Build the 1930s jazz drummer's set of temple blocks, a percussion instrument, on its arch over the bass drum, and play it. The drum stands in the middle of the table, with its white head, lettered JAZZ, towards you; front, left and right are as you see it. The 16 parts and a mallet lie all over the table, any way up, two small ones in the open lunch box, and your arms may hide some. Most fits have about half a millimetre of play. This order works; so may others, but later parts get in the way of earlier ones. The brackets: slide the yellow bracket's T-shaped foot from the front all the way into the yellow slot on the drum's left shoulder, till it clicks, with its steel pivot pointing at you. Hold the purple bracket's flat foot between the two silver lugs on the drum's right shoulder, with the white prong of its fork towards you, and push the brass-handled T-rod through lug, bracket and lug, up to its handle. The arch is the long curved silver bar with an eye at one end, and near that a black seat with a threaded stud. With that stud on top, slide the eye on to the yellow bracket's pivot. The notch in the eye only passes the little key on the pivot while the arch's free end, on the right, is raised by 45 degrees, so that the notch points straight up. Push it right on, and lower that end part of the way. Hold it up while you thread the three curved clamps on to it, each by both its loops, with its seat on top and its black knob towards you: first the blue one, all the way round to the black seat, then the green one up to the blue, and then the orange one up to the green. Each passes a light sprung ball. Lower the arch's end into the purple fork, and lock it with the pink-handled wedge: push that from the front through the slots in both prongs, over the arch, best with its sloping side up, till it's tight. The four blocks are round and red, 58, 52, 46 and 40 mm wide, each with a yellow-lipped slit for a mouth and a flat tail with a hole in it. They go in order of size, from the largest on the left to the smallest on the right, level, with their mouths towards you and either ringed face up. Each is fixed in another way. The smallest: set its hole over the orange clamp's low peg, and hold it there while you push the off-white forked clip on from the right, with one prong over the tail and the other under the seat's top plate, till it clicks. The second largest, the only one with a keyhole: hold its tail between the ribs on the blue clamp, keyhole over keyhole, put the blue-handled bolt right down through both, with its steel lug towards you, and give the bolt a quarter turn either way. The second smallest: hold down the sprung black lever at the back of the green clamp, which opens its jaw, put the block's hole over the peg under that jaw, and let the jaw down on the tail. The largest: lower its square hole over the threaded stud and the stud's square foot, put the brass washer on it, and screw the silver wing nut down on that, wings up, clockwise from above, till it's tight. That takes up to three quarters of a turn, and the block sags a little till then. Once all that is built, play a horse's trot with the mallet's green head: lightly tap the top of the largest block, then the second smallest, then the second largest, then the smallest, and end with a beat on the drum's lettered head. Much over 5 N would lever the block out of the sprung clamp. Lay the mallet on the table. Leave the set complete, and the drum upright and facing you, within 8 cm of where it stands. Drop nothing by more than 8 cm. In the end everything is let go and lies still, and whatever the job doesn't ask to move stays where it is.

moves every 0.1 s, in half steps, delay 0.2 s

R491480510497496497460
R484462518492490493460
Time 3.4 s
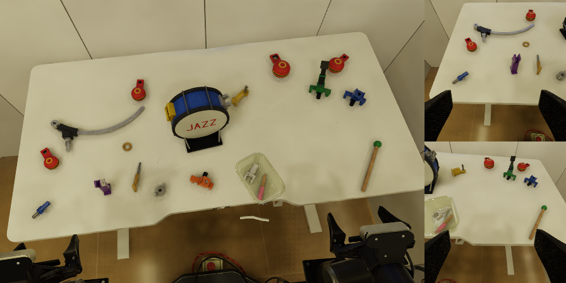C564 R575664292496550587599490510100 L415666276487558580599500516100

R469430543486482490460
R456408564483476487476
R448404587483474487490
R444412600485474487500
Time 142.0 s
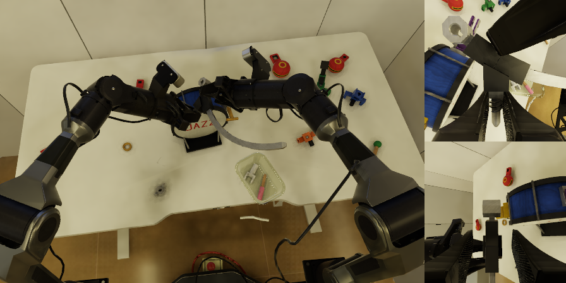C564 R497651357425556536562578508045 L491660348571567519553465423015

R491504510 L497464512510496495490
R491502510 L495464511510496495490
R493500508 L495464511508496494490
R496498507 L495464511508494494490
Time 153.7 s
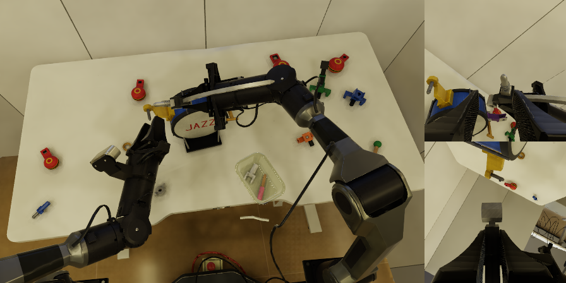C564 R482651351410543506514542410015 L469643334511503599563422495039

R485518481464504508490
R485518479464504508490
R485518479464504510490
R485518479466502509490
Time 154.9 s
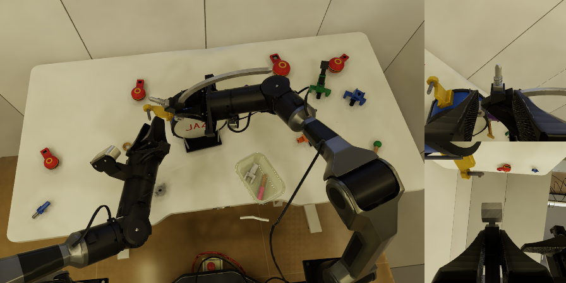C564 R479655349406533501503512401015 L469643334511503599563423495039

R496508486494498500490
R498508487494498500490
R496510486494498500490
R495510488494498500490
R497508489494498500490
R497508489494498500490
R498508487494498498490
R498508487494498498490
R497508489494498500490
R497508489494498498490
R497508489494498498490
R497508489494498498490
R498508487494498498490
R497508489
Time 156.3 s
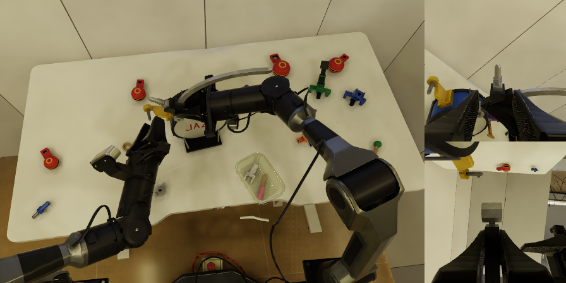C564 R479655348406533501503510401015 L469643334511503599563423495039

R495508488
R497508489
R498508487
R497508489
R497508489 L504500509502502501506
R497508489 L507502521504502501506
R497508489 L510504536504504501500
R497508489 L516504546504504499500
R497508489 L516500538503506497500
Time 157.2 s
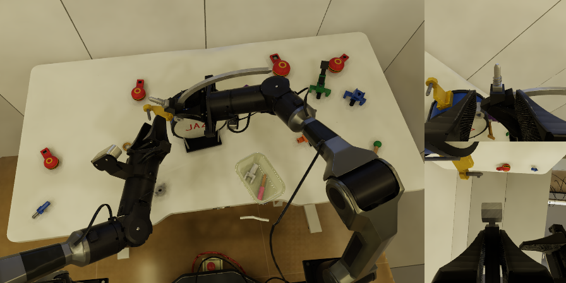C564 R479655348406533501503510401015 L469644336511502599565424494044

R499508489 L515496534503506497500
R498504493 L513496533
R499502496 L513496529
R499502496 L511494526
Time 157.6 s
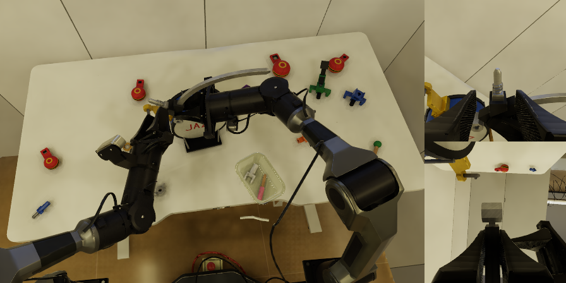C564 R478656348406533500503508400015 L471645342513500599565424492044

R499502496 L510494524
R499502496 L508494523
L508496521
R501502496 L507496521
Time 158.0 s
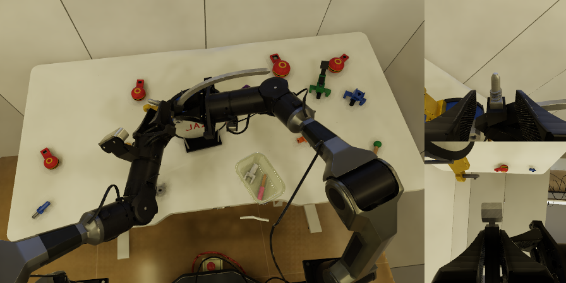C564 R478656347406533500503508400015 L472645345513500599565424491044

L506496523
L505494518
L507494512
L506496508501502498460
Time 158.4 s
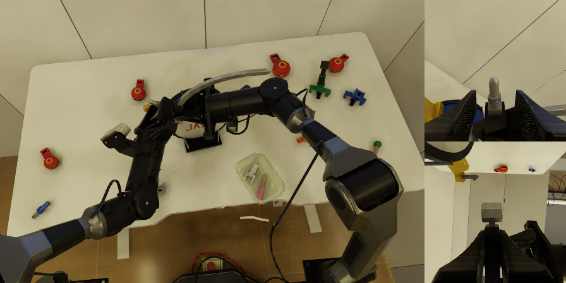C564 R478656347406534499503508400015 L472645348513500599565424492044

L505496506501502498460
L505496506501502498471
L505494506501502498486
L505494506501502498486
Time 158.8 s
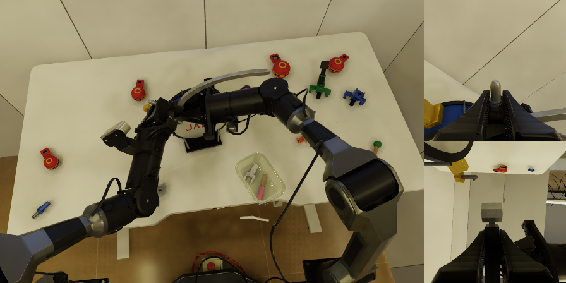C564 R478656347406534499504508400015 L472645348513500599564424492015

L505494506501502498486
L505494506
L505494506
L505494506
L505494504
L503494503
L501494502
L502494501
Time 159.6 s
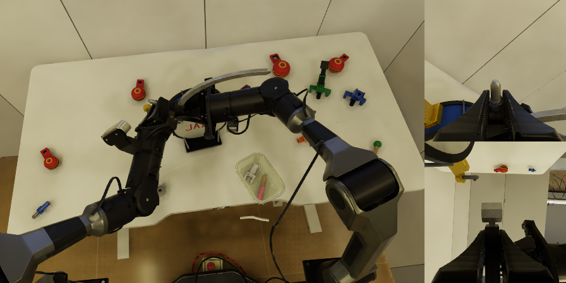C564 R479656347406534500503507400015 L472645348513500599564424492015

L502494501
L502494501
L502494501
L502494501
L502494501
L502496501
L502496501
L502496501
L502496501
L502496501
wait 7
R499500498500498500516
R499500498500498500516
R498500499500498500512
R504502509 L496502499
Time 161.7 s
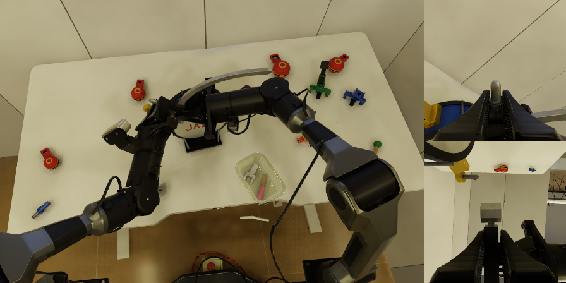C564 R478656346406533498505508400029 L473644349514500599564424491015

R504500509 L496502499
R504500509 L496502499
R504500509 L496504499
R504500509 L496502499
R504502509 L496502499
R504500509 L496502499
R504500507 L496502499
R504500507 L496504499
R504500509 L496502499
R504500509 L496502499
R504500507 L496502499
R504500507 L496502499
R504500509 L496502499
R504500507 L496502499
R504500507 L496502499
R504502507
R504500509
R504500509
R504500509
R504500509
R504500509
R504502509
R504502509
R504502509
R504502509
R504502509
R502502507
R502502507
R501502504
R519496506
R532492505
R541490503
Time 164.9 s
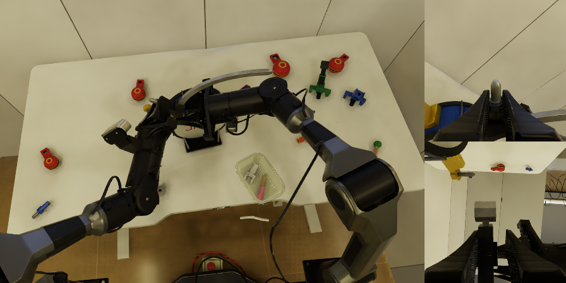C564 R478655346406533497506508400030 L473644349514500599564424491014

R532492503
R529494500
R527496500
R527496500
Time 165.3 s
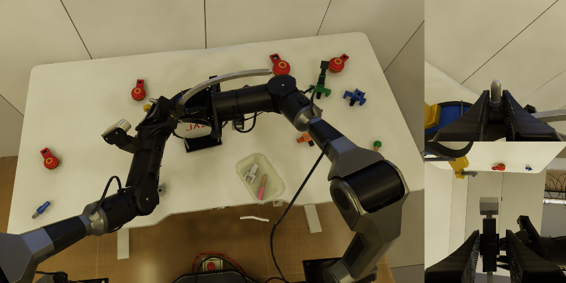C564 R482653347406533497506508401030 L473644349514500599564424491014

R527496500
R525496499
R525498499
R525498499
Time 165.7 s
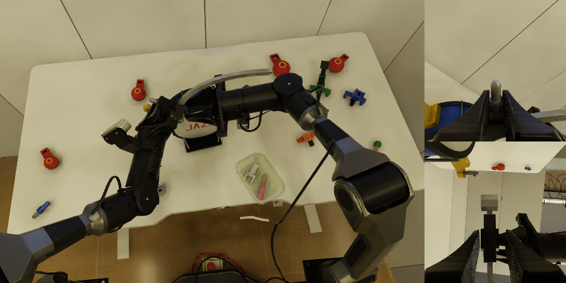C564 R485652347406533497506509401030 L472644349514500599564424491014

R519500499
R513500499
R509502498
R509502498
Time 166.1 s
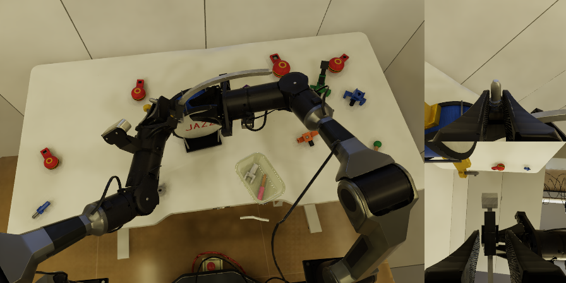C564 R487652347406533497506508401030 L472644349514500599564424491014

R509502498
R508502500
R508502500
R506502500
R506502500
R506502502
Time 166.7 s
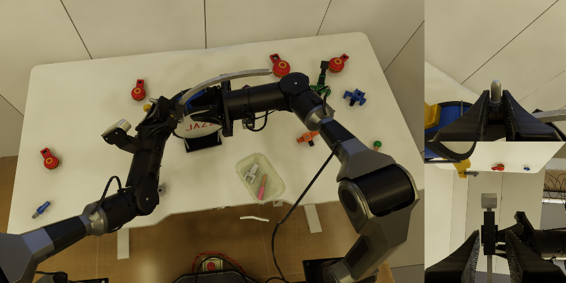C564 R488652346406533497506508401030 L472644349514500599564424491014

R506502502
R506500502
R506500502
R506502502
R506500502
R504500501
R504500501
R506500502
R506500502
R504500501
R504500501
R504500501
R504500501
R504500501
R504502501
R504502501
R503502503
hold
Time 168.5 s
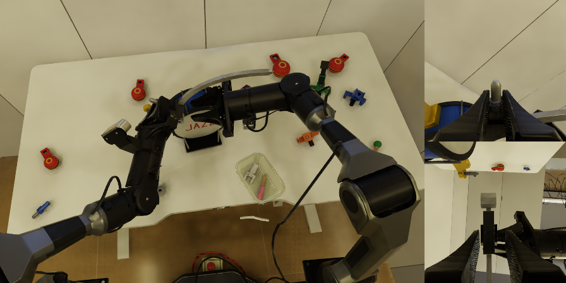C564 R488652346406533497505508400030 L472644349514500599564424491014

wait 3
R504510501506502493540 L485512500498492501490
R506518502510502486540 L473524500495486503490
R510532503517502478535 L452542499494478505490
R512540503521500471516 L440554497493474508490
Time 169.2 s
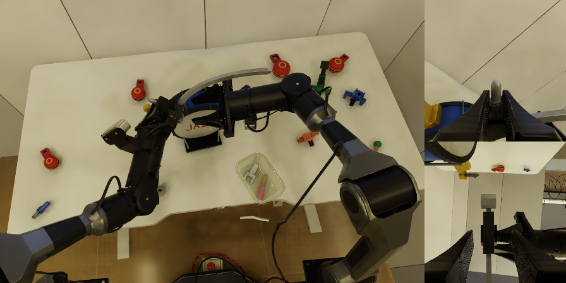C564 R489653346407535498505509401064 L471645349511501599564423494014

R510536503520500475506 L447552497493476508490
R512544501521500471500 L442554500491476508490
R519552499522500467500 L436556505491472510490
R515544500518500472500 L449546504493478508490
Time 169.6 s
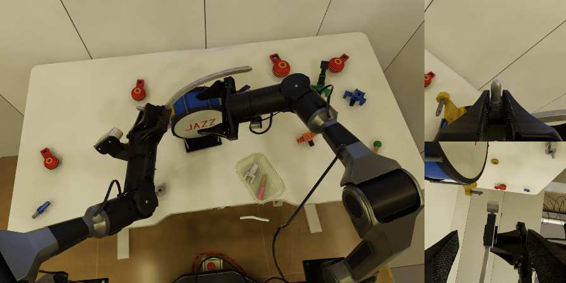C564 R492659347413549503507518402080 L462652348498504600566425505014

R523548498519500470500 L460534507496484507490
R532556499522500467500 L470524510496490505490
R540560499528498462500 L483518510499494504490
R543562502531496459500 L490514505
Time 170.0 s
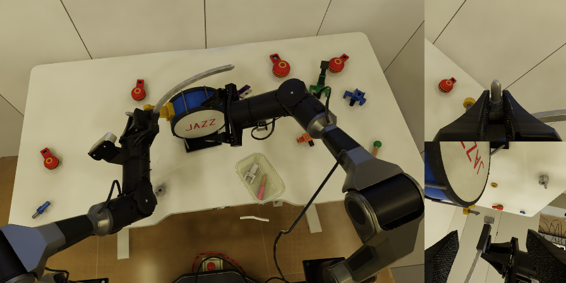C564 R497667346423563507512526404080 L455657348488507599567427514014

R547554503533494459500 L495510503
R546548505534492460500 L498508501
R548542508536490461500 L499508502
R548536508536488461500 L497508503
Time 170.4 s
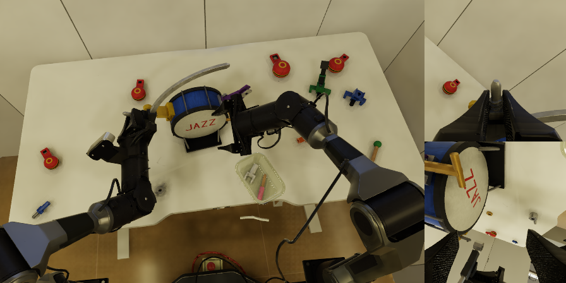C564 R505677345438577516521536409080 L453658349486507599567427515014

R545530509538486463500 L499508502
R543524510537484465500 L499506502
R540518514539482467500 L499506502
R536512512540480468500 L498506501
